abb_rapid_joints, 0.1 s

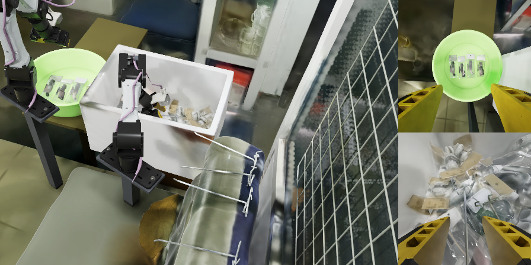R joints 38 182 129 -49 45 105, 420 -45 104, 32 -64 -69, -89 -46 1, 54. L joints 34 91 38 -10 4 7, 276 399 349, 41 20 -89, 44 -90 0, 80. Camera -490 -666 1300, 59 28 -76, 54 -83 12
T_ROB_R: MoveAbsJ [38.2,181.7,129.0,-48.6,44.8,105.3], vmax, fine, tool0;
T_ROB_R: g_MoveTo 53.8;
T_ROB_L: MoveAbsJ [34.5,90.8,37.5,-9.6,3.9,7.3], vmax, fine, tool0;
T_ROB_L: g_MoveTo 79.7;

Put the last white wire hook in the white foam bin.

T_ROB_R: MoveAbsJ [38.3,179.6,128.1,-49.7,44.6,105.4], vmax, fine, tool0;
T_ROB_R: g_MoveTo 54.0;
T_ROB_L: g_MoveTo 80.3;
